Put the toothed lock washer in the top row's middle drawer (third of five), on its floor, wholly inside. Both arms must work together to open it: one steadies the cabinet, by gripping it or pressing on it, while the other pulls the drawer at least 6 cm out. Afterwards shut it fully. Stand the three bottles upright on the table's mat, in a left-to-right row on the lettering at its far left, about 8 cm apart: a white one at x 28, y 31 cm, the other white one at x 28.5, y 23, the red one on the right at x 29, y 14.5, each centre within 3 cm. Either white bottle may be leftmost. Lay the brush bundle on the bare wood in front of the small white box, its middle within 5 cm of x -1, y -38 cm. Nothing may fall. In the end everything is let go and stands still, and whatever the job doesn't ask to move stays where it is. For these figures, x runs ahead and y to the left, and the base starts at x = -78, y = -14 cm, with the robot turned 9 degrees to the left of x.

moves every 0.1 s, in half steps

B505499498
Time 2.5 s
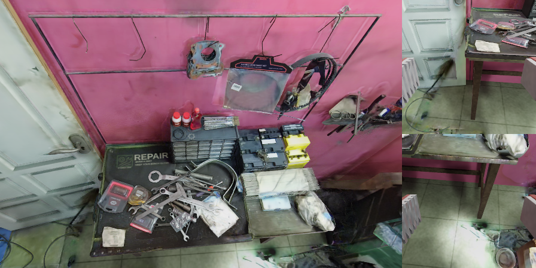C556 R628715232489560579599497517071e662698113 L424713215484534593598498517071e447704077 E500537

R497502495 B510499498
R497502495 B515499499
B518498499
B518498499
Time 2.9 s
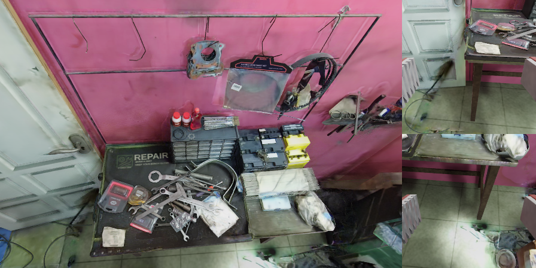C556 R628715236489560579599497516071e662698116 L423713218484534593598498517070e447704080 E500537

B518498498
B518498498
B519498498
B519498499
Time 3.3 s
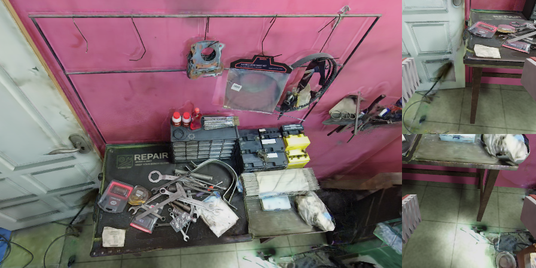C556 R628715240489560579599497516071e661698120 L423713224485534593599498517070e446704086 E500537

B519498499
B519497499
B518497498
B518497498
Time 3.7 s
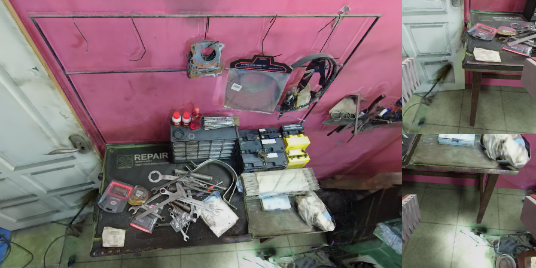C556 R627715245489560579599497516071e661698125 L423713229485534593599498517070e446704091 E500537

B518498498
B518498499
B519498499
B519498499
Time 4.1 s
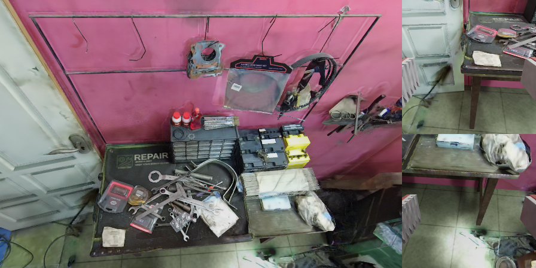C556 R627715249489560579599497516071e660698129 L423713234485534593599498516070e445704095 E500537

B519498498
B519498498
B518498498
B518497499
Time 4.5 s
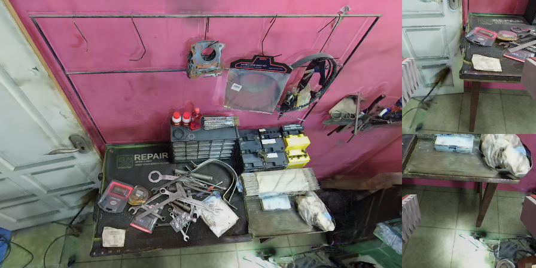C556 R627715254490560579599497515071e660698135 L422713240485534593599498516070e444704101 E500537

B518497499
B519497499
B519498499
B519498498
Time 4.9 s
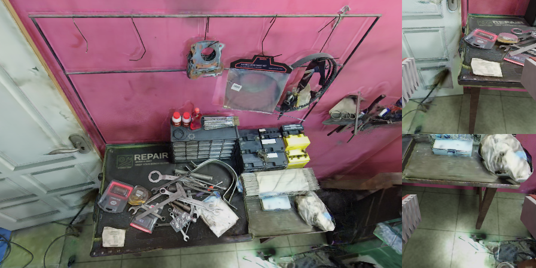C556 R627715259490560579599497515071e659698139 L422713244486534593599498516070e444704106 E500537

B519498498
B518498498
B518498499
B518498499
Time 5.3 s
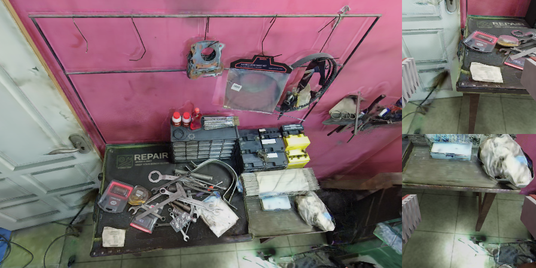C556 R627715264490560579599497515071e659698144 L422713250486534593599498516070e443704112 E500537

B518498499
B519498499
B519497498
B519497498
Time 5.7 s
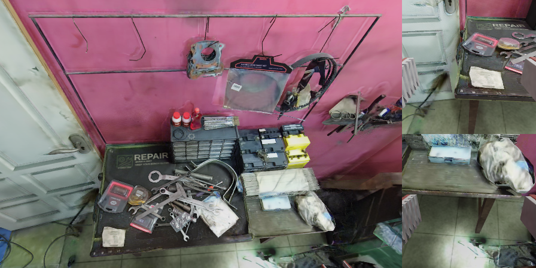C556 R627715269490560579599497515071e658698149 L422713255486534593599498515070e443704117 E500537

B519497498
B519498499
B518498499
B518498499
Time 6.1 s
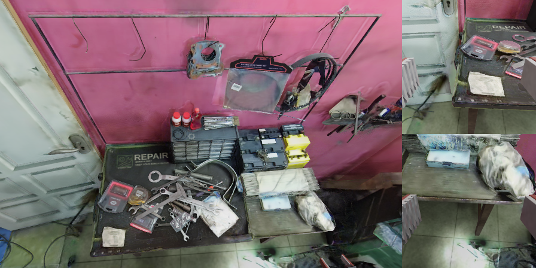C556 R627715273490560579599497514071e658698153 L422713261486534593599498515070e442704122 E500537

B518498499
B518498498
B519498498
B519498498
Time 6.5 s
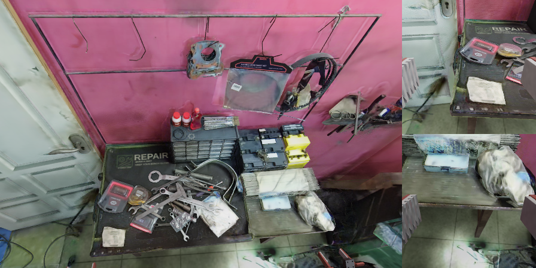C556 R627715278491560579599497514071e657698158 L422713266487534593599498515070e442704128 E500537

B519498499
B519498499
B518497499
B518497498
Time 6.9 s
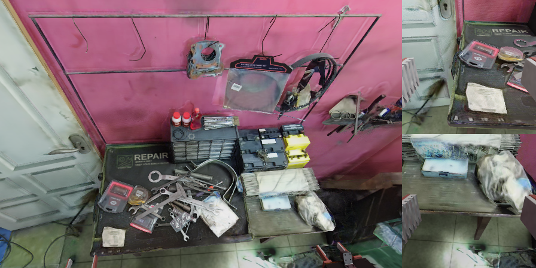C556 R626715283491560579599497514071e657698163 L422713271487534593599498515070e441704133 E500537

B518497498
B518498498
B519498499
B519498499
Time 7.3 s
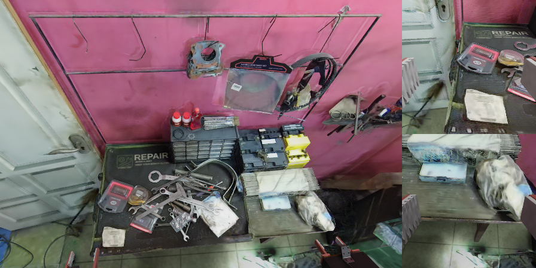C556 R626715288491560579599497514071e657698167 L422713277487534593599498514070e441704138 E500537

B519498499
B519498498
B518498499
B518498499
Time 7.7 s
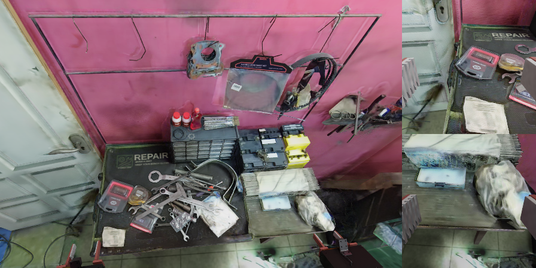C556 R626715292491560579599497513071e656698172 L421713282487534593599498514070e440704143 E500537

B518498498
B519498498
B519497499
B519497499
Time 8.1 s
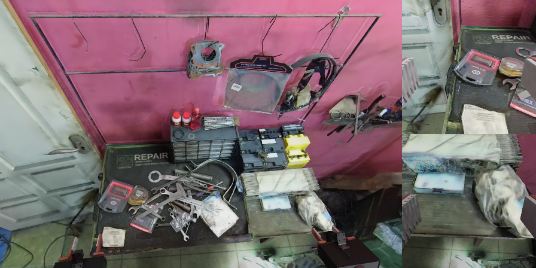C556 R626715297491560579599497513071e656698177 L421713287488534593599498514070e440704149 E500537

B519497499
B518498498
B518498498
B518498498
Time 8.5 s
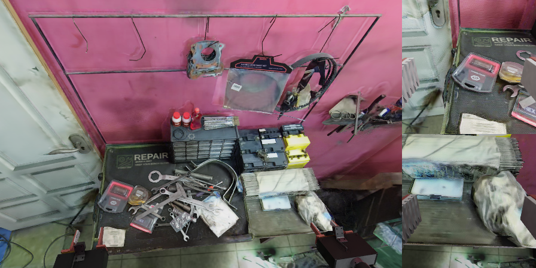C556 R626715302492560579599497513071e656698181 L421713293488534593599498513070e440704154 E500537

B518498499
B519498499
B519498499
B519498498
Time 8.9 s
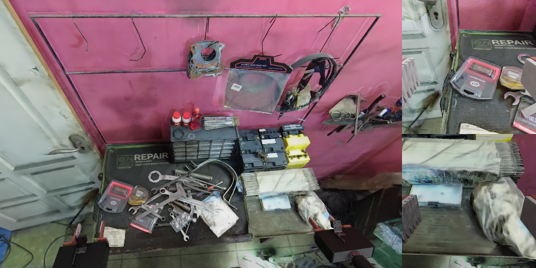C556 R626715307492560579599497513071e655698186 L421713298488534593599498513070e439704159 E500537

B519498498
B519497498
B518497499
B518497499
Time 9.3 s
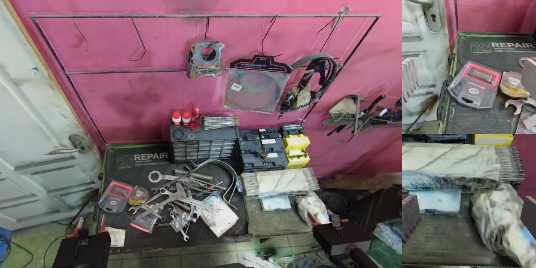C556 R626715311492560579599497512071e655698190 L421713303488534593599498513070e439704164 E500537

B518498499
B518498498
B519498498
B519498498
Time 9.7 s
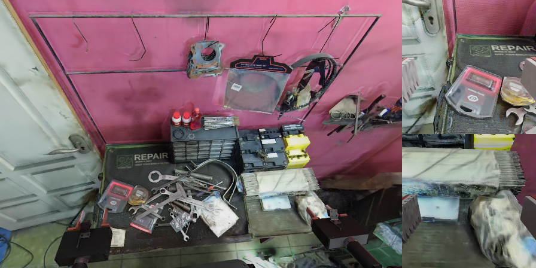C556 R626715316492560579599497512071e655698195 L421713308489534593599498513070e438704170 E500537

B519498499
B519498499
B519498499
B518498498
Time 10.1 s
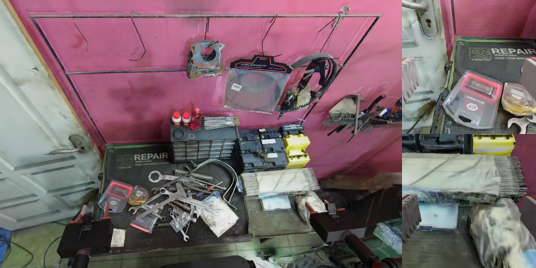C556 R626715321492560579599497512071e654698200 L421713314489534593599498512070e438704175 E500537

B518498498
B518497498
B518497499
B519497499
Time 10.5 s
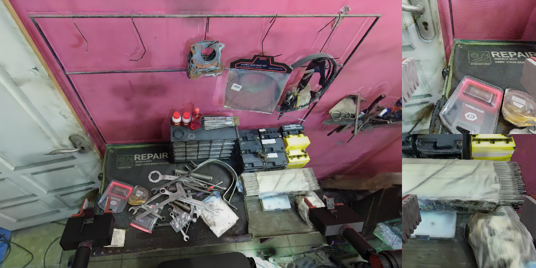C556 R626715325493560579599497511071e654698204 L421713318489534593599498512070e438704179 E500537

B519498499
B519498499
B519498498
B519498498
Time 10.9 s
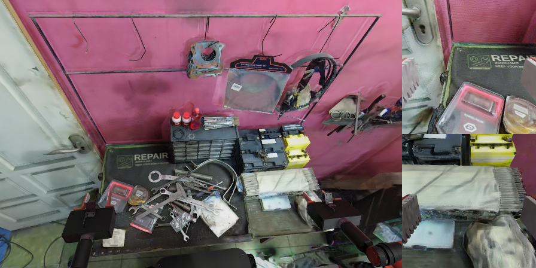C556 R626715330493560579599497511071e654698209 L421713324489534593599498512070e437704185 E500537

B518498498
B518498499
B518498499
B518498499
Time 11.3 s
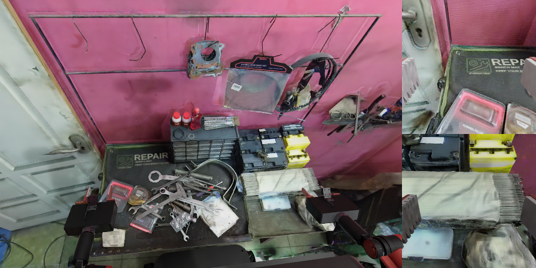C556 R626715335493560579599497511071e653698214 L421713329490534593599498512070e437704190 E500537

B519498498
B519497498
B519497498
B519497498
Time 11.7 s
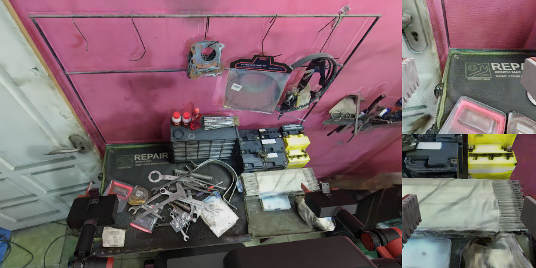C556 R627715340493560579599497511071e653698219 L421713335490534594599498511070e437704196 E500537

B519498499
B518498499
B518498499
B518498499
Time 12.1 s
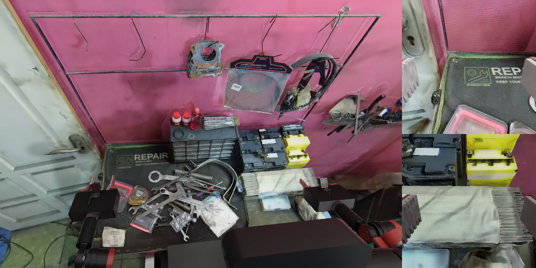C556 R627715344493560579599497510071e653698223 L421713340490534594599498511070e437704200 E500537

B519498498
B519498498
B519498498
B519498499
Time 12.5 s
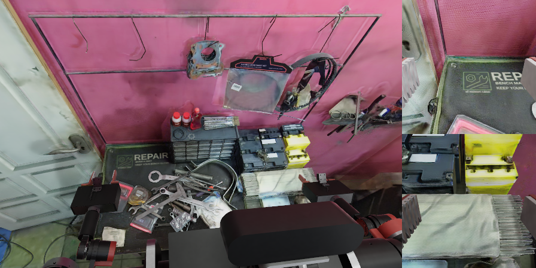C556 R627715349494560579599497510071e653698228 L422713346490534594599498511070e436704206 E500537

B518498499
B518497499
B518497498
B519497498
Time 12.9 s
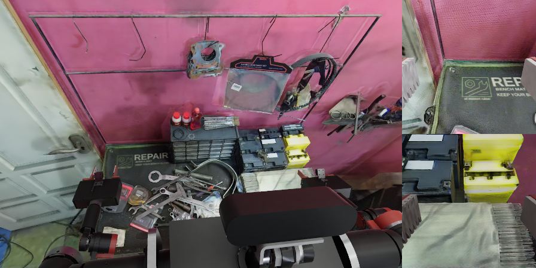C556 R627715354494560580599497510071e653698233 L422713351491534594599498511070e436704212 E500537

B519498498
B519498499
B519498499
B518498499
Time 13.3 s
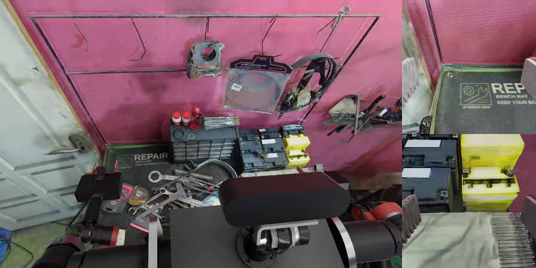C556 R627715359494560580599497510071e652698237 L422713356491534594599498510070e436704217 E500537

B518498498
B518498498
B519498498
B519498498
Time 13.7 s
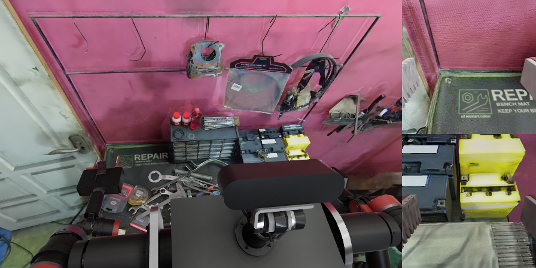C556 R627715364494560580600497509071e652698242 L422713361491534594599498510070e435704222 E500537

B519498499
B519498499
B518497499
B518497499
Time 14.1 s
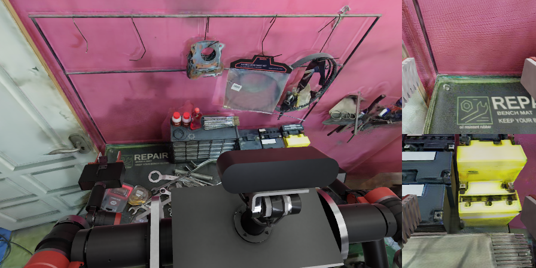C556 R627715369494560580600497509071e652698247 L422713367491534594599498510070e435704227 E500537

B518497498
B519498498
B514498499
B509499499
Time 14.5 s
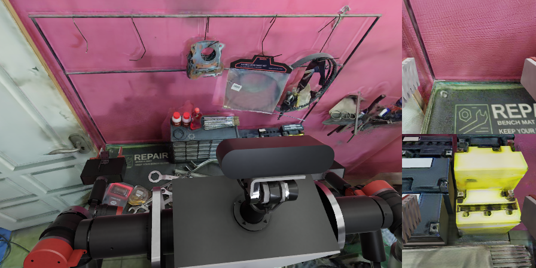C556 R627715373495560580600497509071e652698251 L422713372492534594600498510070e435704232 E500537

hold
hold
hold
R502486500e500486500 L500486500e500486500
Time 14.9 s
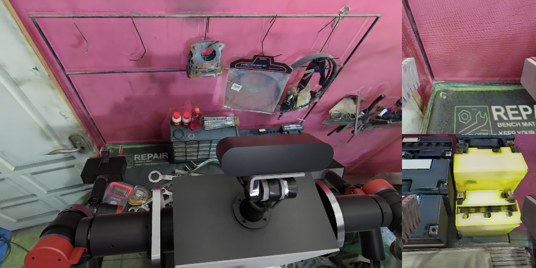C556 R627715373495560580600497509071e652698252 L422713372492534594600498510070e435704233 E500537

R500474500e500472500 L500472500e500472500
R500466500e500464500 L500464500e500464500
R500464500e500464500 L500464500e500464500
R500470500e500470500 L500470500e500470500
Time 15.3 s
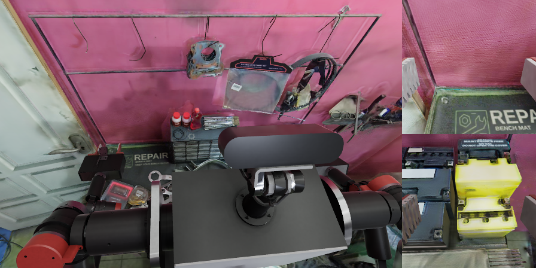C556 R627709373495560580600497509071e652692252 L422706372492534594600498510070e435698233 E500537

R500484500e500484500 L500484500e500484500
R500494500e500496500 L500496500e500496500
Re500500500 Le500500500
Re500500500 Le500500500
Re500500500 Le500500500
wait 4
L515492510500510500500
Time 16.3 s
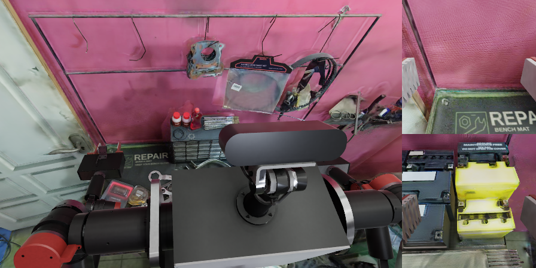C556 R627708373495560580600497509071e652690252 L423705372493534594600498508070e432696234 E500537

L530484519500520500500
L563470534500536500500
L588458547500550500500
L604448549498552502500
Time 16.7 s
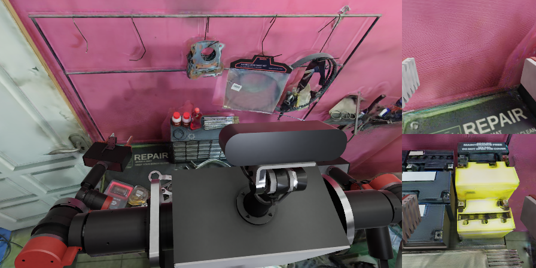C556 R627708373495560580600497509071e652690252 L438699380520535592598498480070e409695246 E500537

L610446545496550504500
L615444538493542505494e403472651
L614442529493536507494e442474659
L616440524493528507493
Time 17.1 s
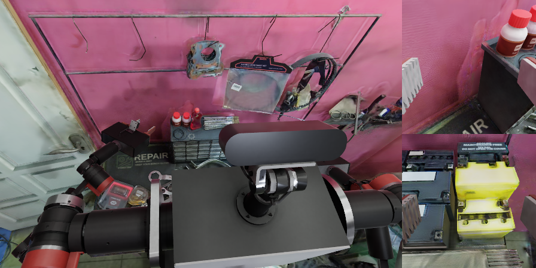C556 R627708373495560580600497509071e652690252 L459689387542540581589498454066e391690273 E500537

L617438518491522507495
L620436510489516509493
L620436504489510511494
L615438499489506511492
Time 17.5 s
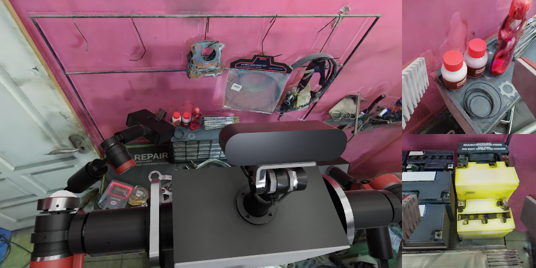C556 R627708373495560580600497509071e652690252 L484678388549551571583499444058e404689309 E500537

L607442497491502509494
L579456498493502507495e617476578
L553468497495502506500e595488540
L526486499
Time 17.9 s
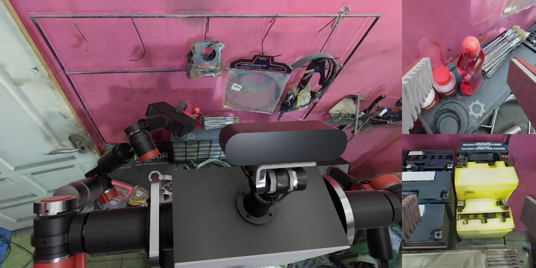C556 R628708373495560580600497509071e652690251 L502669388547557567582500443051e427684328 E500537

L508494501
hold
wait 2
L507510515
L515522530
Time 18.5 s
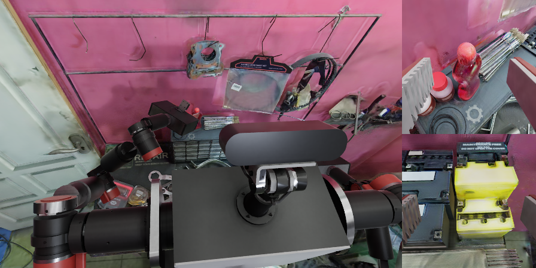C556 R628708373495560580600497508071e652690251 L504670390546557567582501443051e429684328 E500537

L526536547500500500491e524522478
L533546557500500500491e535526475
L526534539500500498495
L514518521
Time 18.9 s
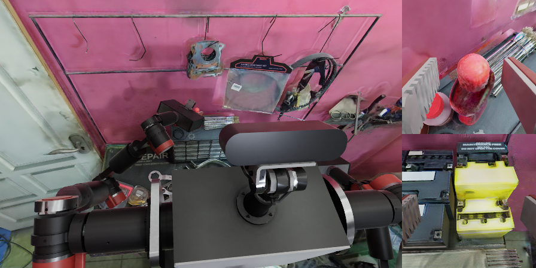C556 R628708373495560580600497508071e652690251 L508678399546558567582501443043e433687325 E500537

L505506509500500500466
L502502502500498500467e513504495
L500500500500500500476e511504495
L500500500500500500488
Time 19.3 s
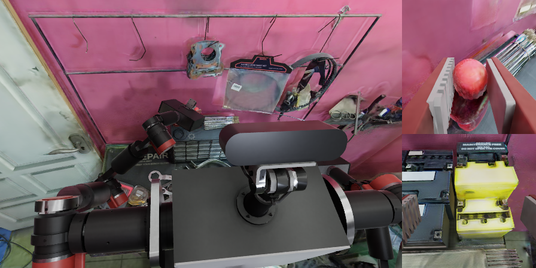C556 R628708373495560580600497508071e652690251 L509679400546558567582501443020e435688324 E500537

L500498500500500500489
L500500500500500500489
L499482492
L500464484
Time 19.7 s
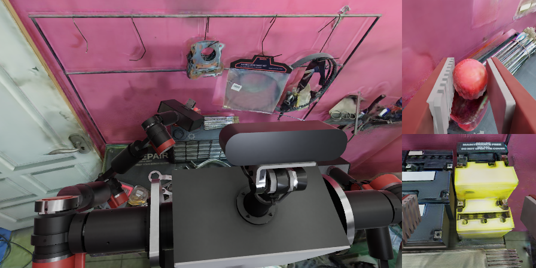C556 R628708373495560580600497508071e652690251 L508678399545558567582501443020e435688324 E500537

L500460476
L501466468e534498501
L500482480e529504495
L501494494
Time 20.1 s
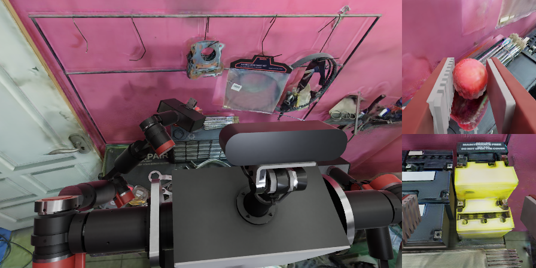C556 R628708373495560580600497508071e652690251 L509671394546558567582501443020e440687326 E500537

hold
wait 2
L484498498
L468498497
L435500492
